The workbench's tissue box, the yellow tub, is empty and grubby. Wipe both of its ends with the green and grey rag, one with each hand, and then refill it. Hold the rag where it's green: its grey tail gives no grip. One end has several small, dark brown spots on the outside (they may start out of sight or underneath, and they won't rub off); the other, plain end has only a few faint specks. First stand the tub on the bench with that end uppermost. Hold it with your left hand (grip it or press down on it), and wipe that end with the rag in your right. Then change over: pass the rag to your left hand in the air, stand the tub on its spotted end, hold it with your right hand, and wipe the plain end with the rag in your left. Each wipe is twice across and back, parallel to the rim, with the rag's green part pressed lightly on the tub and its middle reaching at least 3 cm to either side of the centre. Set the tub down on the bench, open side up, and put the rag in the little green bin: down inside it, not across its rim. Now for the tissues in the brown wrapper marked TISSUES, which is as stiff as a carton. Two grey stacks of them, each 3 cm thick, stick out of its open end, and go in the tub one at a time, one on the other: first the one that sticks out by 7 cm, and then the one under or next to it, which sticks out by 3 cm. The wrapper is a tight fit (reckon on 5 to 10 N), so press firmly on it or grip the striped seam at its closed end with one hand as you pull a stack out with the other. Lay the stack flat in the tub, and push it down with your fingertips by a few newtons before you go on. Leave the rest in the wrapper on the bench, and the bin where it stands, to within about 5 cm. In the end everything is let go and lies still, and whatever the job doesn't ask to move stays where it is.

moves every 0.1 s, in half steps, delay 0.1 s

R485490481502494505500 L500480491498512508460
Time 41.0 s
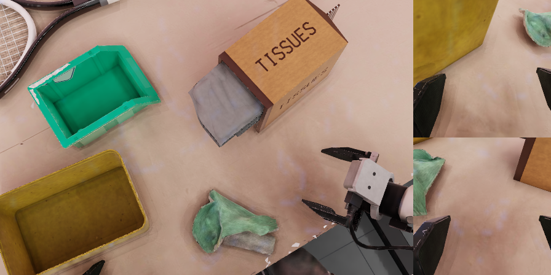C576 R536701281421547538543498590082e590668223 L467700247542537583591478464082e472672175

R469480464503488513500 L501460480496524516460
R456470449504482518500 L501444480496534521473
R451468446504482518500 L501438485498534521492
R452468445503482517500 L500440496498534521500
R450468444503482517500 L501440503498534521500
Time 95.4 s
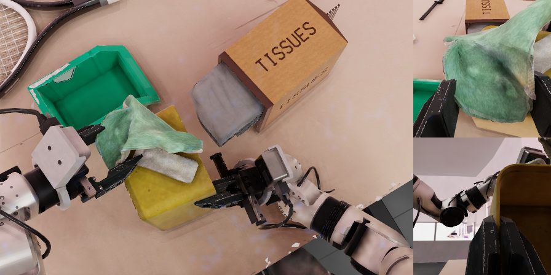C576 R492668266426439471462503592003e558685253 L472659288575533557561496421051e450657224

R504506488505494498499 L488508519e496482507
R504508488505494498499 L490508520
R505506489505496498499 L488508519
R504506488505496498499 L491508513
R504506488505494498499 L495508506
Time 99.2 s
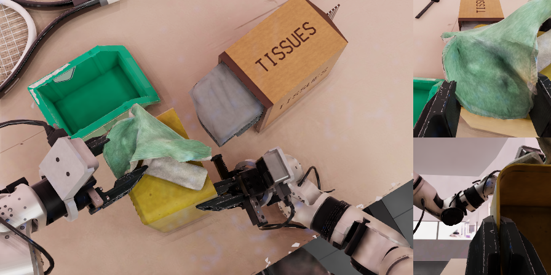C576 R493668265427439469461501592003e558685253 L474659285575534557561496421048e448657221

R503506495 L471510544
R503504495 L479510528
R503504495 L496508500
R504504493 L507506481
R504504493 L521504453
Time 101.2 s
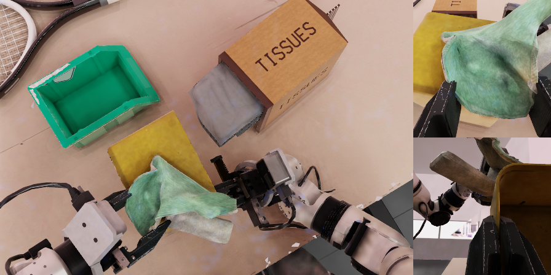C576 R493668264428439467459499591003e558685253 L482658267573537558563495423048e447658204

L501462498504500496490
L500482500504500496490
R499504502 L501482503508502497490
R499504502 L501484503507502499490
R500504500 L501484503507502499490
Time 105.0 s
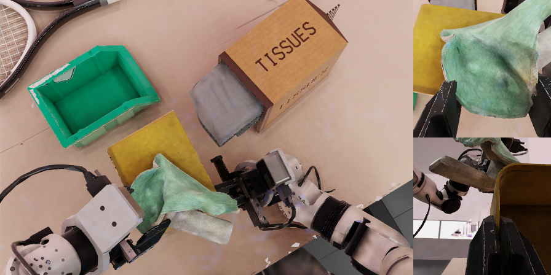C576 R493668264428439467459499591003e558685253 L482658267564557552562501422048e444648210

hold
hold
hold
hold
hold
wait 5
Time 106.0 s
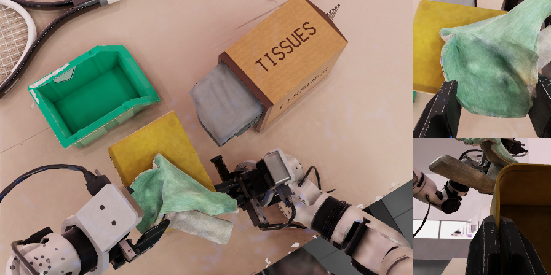C576 R493668264428439467459499591003e558685253 L482658267564557551563500422047e445648209

L502500501508500488490
L504500502518500478490
L506500505525498468490
L509494509531500469490
L511496510526500475490
L510500512520500483490
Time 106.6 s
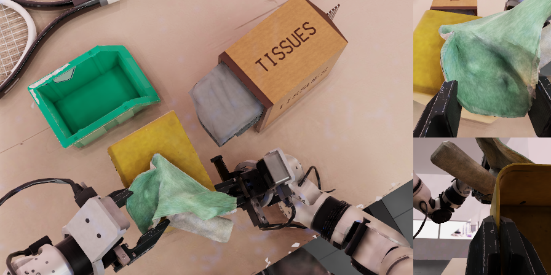C576 R493668265428439468459500591003e558685253 L482659268573537558563498423047e446656204

L505504507511500492490
L503506504
L499506502
L499506502
L499506502
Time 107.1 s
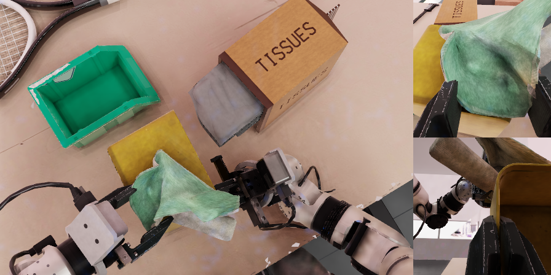C576 R493668265428439468459500591003e558685253 L483659269575528560562500422047e448660204

L499506502
L499506502
L499506502
L499506502
L499506502
L499506502
L499506502
L499506502
L497508505494498504490
L495510511492498507490
L482510536493498505490
L470512561496496503490
L469512558499494502490
R501504498 L465514561496494503490
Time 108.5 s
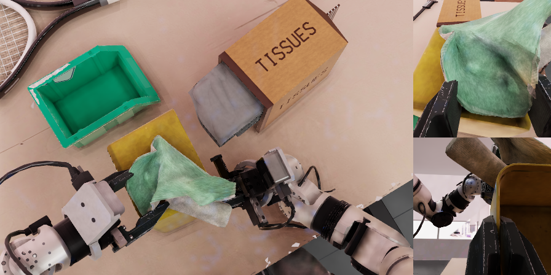C576 R493668265427439468460500592003e558685253 L482658273576531557560500420047e447659209

R502504496 L460514567496494503490
R502504496 L460514567496494503490
R502504496 L463516560497494501490
R503504495 L467514557
R504504493 L473514545
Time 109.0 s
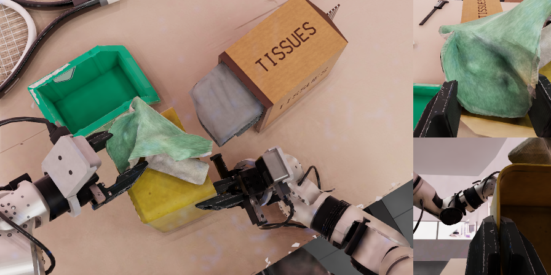C576 R493668266427439470461501592003e558685254 L475659286575531558561499421047e448657220

R502504492 L481512529
R502504492 L497512501
R502506492 L505512485498496504490
R502504492 L521512457
R504504493 L536512433
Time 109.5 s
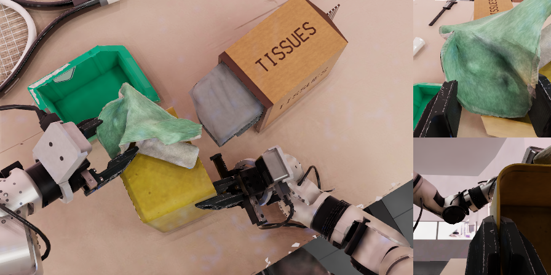C576 R493668265427439469460501592003e558685254 L472659290573531562564502423047e449656222

R503504495 L542508438496504500490
R501504498 L547508436495506497490
R500504500 L549510428493506496490
R500504500 L546508429493508496490
L544510435493508496490
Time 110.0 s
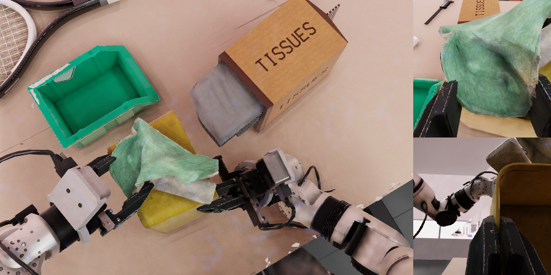C576 R493668264428439467459499591003e558685253 L478658277571531563566504425047e447658210

L541508436493506496490
R499504502 L532510449493504496490
R498504504 L527508464492506498490
R498504504 L510508494493504496490
R498502504 L501508512493506496490
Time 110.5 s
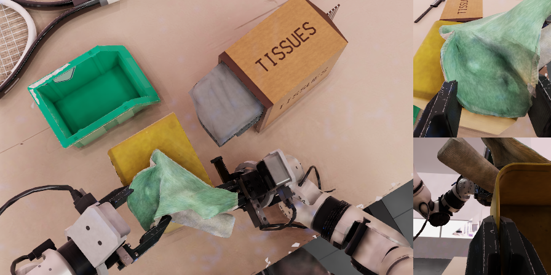C576 R494668264428439466458498591003e558685253 L482659269571531563565503424047e448659203

R498502504 L485510539493504496490
L471510562
R501504498 L471514557
R503504495 L465516561496494503490
R503504495 L463514566496494503490
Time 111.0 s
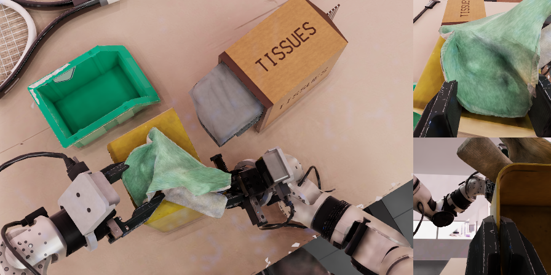C576 R493668265427439469461501592003e558685253 L481659276576531558561499421047e447658211

R503502495 L461516565496494503490
R504504493 L463514560499494502490
R504504493 L466514559
R504504491 L472512547498494504490
R504504491 L481514529
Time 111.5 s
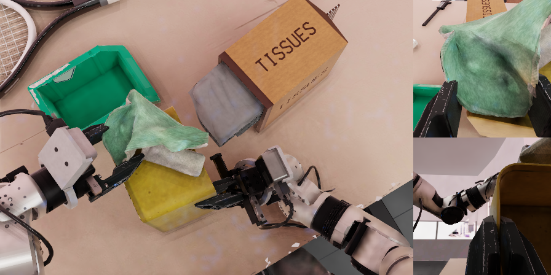C576 R493668266426439470461502592003e558685254 L474659288575530559562499421047e449656222

R504504491 L496512500
R504504491 L505512485
R504504491 L522512455
R504504491 L536512433
R503504495 L539508439495506497490
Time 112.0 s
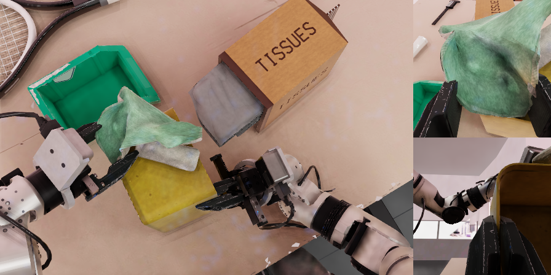C576 R493668265427439469460501592003e558685254 L472659288571531563566504425047e448656220

R502502496 L544510439493508496490
R502502496 L543510441493506496490
L541508440495506497490
L537510449493506496490
L530510457493506496490
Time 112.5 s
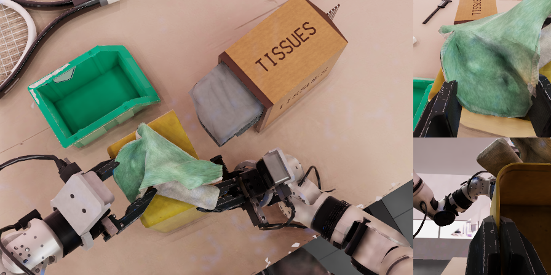C576 R493668265427439468459500591003e558685253 L478659276571531563565504424047e447658209

L526510462493506496490
L523510467493504496490
L521510472493504496490
L518510473492504498490
L517510475492504498490
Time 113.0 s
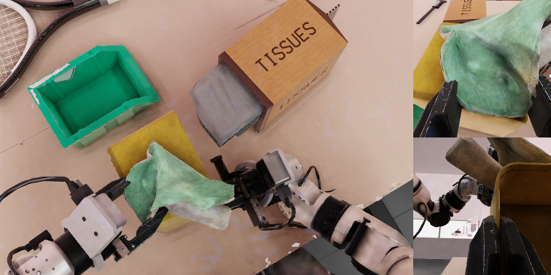C576 R493668264428439467459499591003e558685253 L481659271571531563565504424047e448659204

L514510480492504498490
L513510482493504496490
L514510480493504496490
R499504502 L513510482495504497490
L512510486494504499490
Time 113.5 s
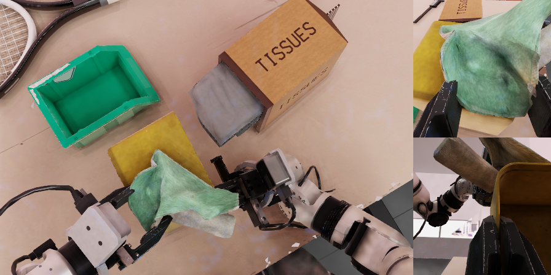C576 R493668264428439467459499591003e558685253 L483659269572531563565503424047e448659202

L510510489494504499490
L509510491492504498490
L509510491493504496490
L507512490493504496490
L507510490493504496490
L509510491492504498490
L509510491492504498490
L507512490492504498490
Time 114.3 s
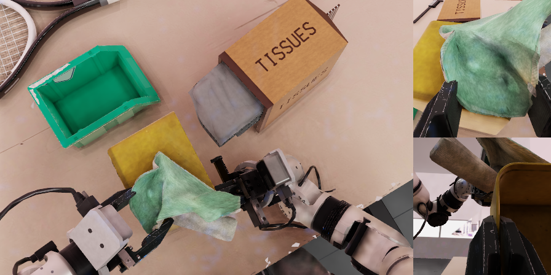C576 R493669264428439467459499591003e558685253 L483659268572531562565503424047e448659202

L507510490493504496490
L507510490493504496490
L507510490493504496490
L506510492494502499490
L508510493494502499490
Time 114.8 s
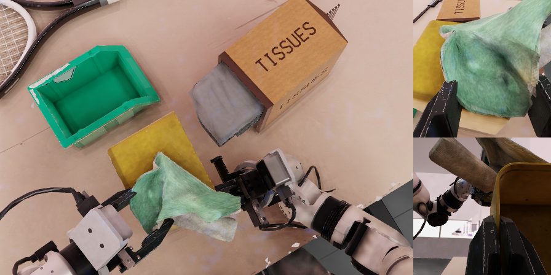C576 R493669264428439466459499591003e558685253 L483659268572531562565503424047e448659202

L505480494495502497490
L503450495493500496490
L502426496496500496490
L501432503506500496490
L479446519505490494490
L458454535504480493490
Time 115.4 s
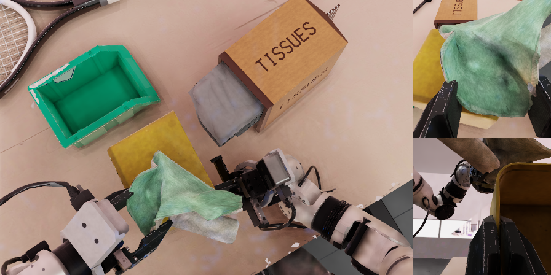C576 R493668264428439467459499591003e559684254 L483652267572536560565496424047e446653205

L449450544505474494490
R506474492501500494499 L446462547503472495490
R511446483501498489499e560482514 L445470548503472495490
R516428472504494491499e565476517 L446474547503472495490
R521434454506490492499 L444486555501468498490
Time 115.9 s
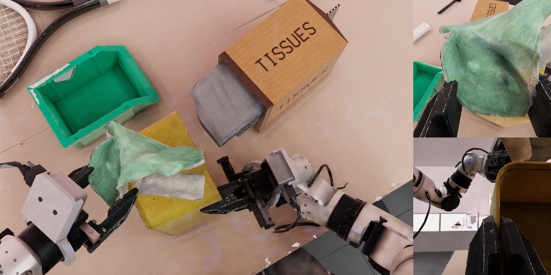C576 R494667263422447468459505591003e565683254 L471647276560536572579491439047e445649210

R536446442510490489499 L446494560500468500490
R535460448512490490499 L458496553501474503490
R528452453513490491499 L460508554497474505490
R525450463515492487499 L462516559496472507490
R525452468516494490499 L469514554499476506490
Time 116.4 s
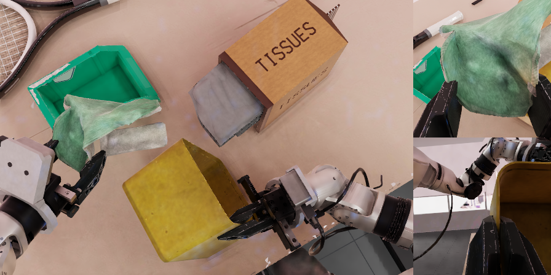C576 R500664255416462462455509589003e579676255 L462650285544541580589488457047e445648215

R517442475515494492499 L471518553497474510490
R515436483516496490499 L471524557495474511490
R513440487516496490499 L480518553496478509490
R510430489518494491499 L477522551492474512490
R511426492521494486499 L478524554490472515490
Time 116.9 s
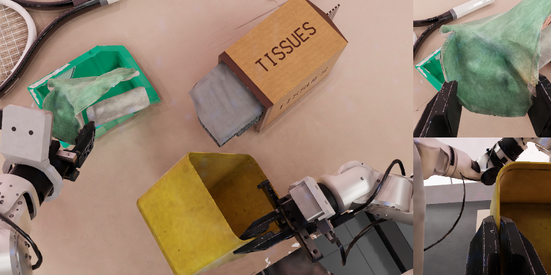C576 R504660250412486456454509588003e588663258 L455660296525552582597490476047e447650224

R516432495526494479499 L479526555488468519490
R521440495524494479499 L480528548485468521490
R527460500524494479499 L487520540485470521490
R532474503525494481499 L482516536483468521490
R539492506528492485499 L489512530484470519490
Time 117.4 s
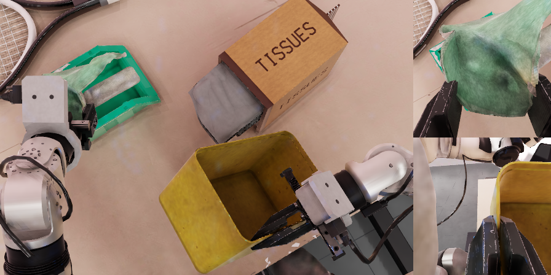C576 R509656251413518454455508589003e593639261 L451671304500567574600500500047e454650236

R544506515531494487499 L488506528486472520490
R536510518531494491499 L494498521492480516490
R538526517525496486499 L497490523495484515490
R541536516523496485499 L497488523496484516490
R547546519522498482499 L499492524494482517490
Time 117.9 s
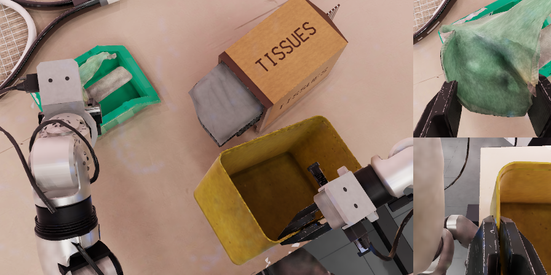C576 R519662253419538455453504588003e596639254 L449679307479578559598513518047e462649245

R547550519526498479499 L500484522501488512490
R547552517527496478499 L498474521507494508490e507474508
R538540514524496483499 L500468522511500505490e497480501
R530536512525496481499 L508466524513504502490
R526534511528498476499 L514470525513506502490
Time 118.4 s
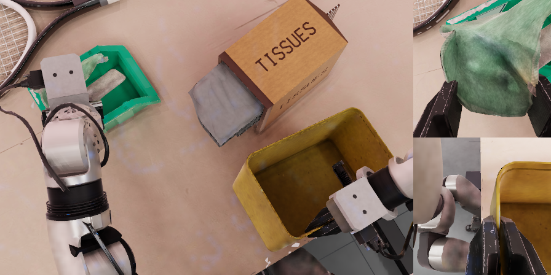C576 R531678256430561462454503589003e599642248 L448681307468581550594521526047e465645248

R518542504525498477499 L514468525514506503490
R508542502521498484499 L510472521512504504490
R502538501518496491499e497480510 L504482513506502501490
R499530497512496495499e496478512 L502492505
R495520497509494500499
